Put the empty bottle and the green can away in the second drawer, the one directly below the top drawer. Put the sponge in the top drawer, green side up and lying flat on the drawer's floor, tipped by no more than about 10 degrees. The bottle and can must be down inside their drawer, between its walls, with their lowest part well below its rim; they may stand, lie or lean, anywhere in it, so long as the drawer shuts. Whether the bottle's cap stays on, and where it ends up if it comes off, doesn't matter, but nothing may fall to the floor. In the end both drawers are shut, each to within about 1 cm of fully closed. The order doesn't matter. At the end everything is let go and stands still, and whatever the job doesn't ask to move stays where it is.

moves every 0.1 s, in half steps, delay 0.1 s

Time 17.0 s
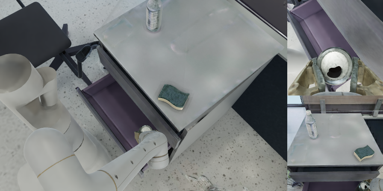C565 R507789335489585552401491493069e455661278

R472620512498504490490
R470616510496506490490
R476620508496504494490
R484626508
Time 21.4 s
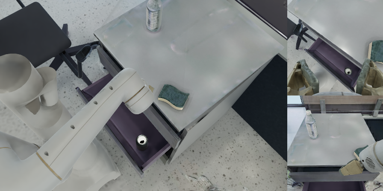C565 R497710365503584554404488524115e419653279

R529442618514492488500
R535454622516490490500
R539468624518488492500
R541474628520486494500
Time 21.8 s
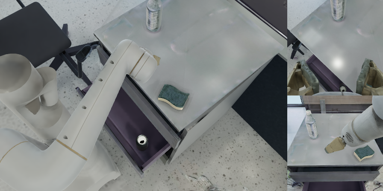C565 R504700389507577563402494517115e434653282

R541486628524486496500
R541494628526486496500
R539508622526488496500
R533514622526490496500
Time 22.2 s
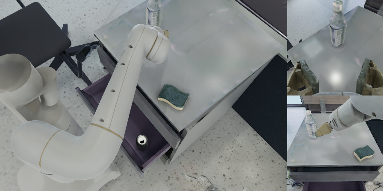C565 R513698415504563577400496508115e453655289

R522518596520492496500
R514518574516494496500
R508512538508498498500
R500508512
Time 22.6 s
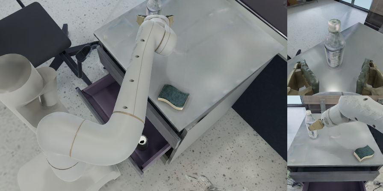C565 R517700430502554584400499504115e464657295

hold
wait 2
R502516526
R502534552
R498548566
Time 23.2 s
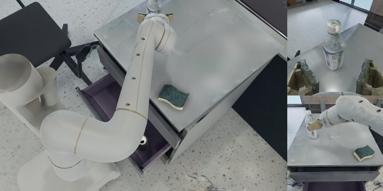C565 R517703436503554584400499504115e468658299

R498548568
R498544564
R498540558
R500524532
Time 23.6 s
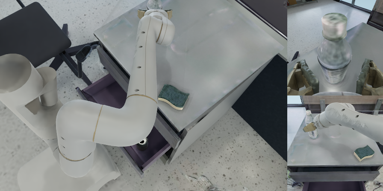C565 R517712449503554584400499504115e475660307

R500510510
R504502498
hold
hold
R502500498500500500460
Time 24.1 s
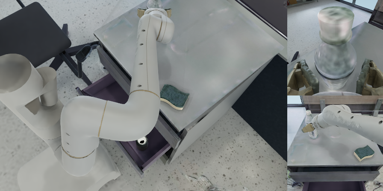C565 R517713450502554584400499503115e477660309

R502500500500500500460
R502500500500500500460
R502500500500500500460
R500500500500500500460
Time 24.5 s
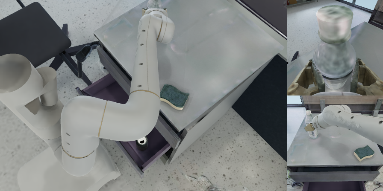C565 R517713450502554584400499503071e478660309

R500500500500500500460
R500500500500500500460
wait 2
R500470492
R500438486
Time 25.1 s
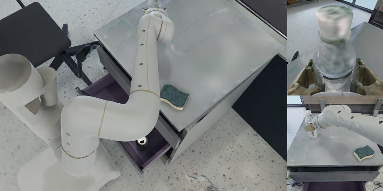C565 R517712449501555584400498503070e477660309

R502422486
R500428486
R500458492
R498482500
